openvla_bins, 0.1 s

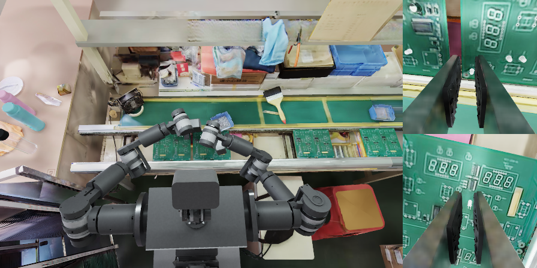R 99 51 1233, 17 29 94, 23 92 -33, 9. L -70 -4 1257, 9 27 96, -99 9 7, 11. Camera 1302, 2 -37 -93

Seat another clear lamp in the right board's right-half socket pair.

128 129 128 128 126 164 26 121 129 121 120 131 105 30
